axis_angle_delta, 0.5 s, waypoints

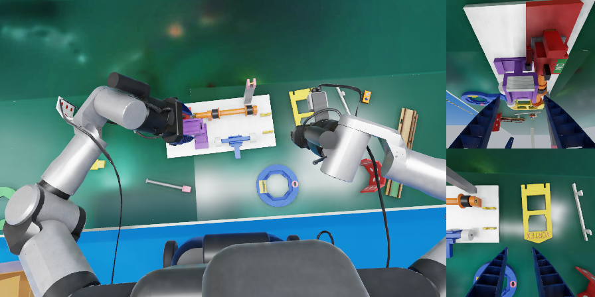R 360 -218 151, 34 2 -94, 5 -100 0, 36. L 403 100 114, 2 -50 -87, 100 5 -1, 65. Camera 184 21 1071, 15 -1 -99, -6 -100 0

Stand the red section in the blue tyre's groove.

right position: 0.0 0.0 0.0; gripper: 3.7
left position: 0.0 1.1 1.9; rotation: -0.76 0.11 0.65 0.2; gripper: 6.6
